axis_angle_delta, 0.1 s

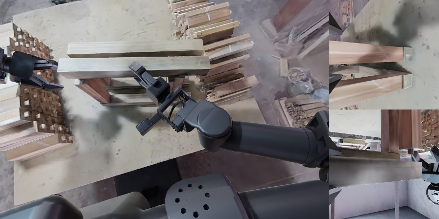R 393 -181 318, 86 51 1, 0 -2 100, 45. L 469 79 266, -16 -69 -71, 97 -23 0, 60. Camera 149 -201 725, 24 -8 -97, -27 -96 1

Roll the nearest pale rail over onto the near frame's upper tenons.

right position: -0.2 0.0 -0.1; rotation: 0.83 -0.55 0.06 0.2; gripper: 0.0
left rotation: 0.96 0.18 0.23 0.1; gripper: 6.0
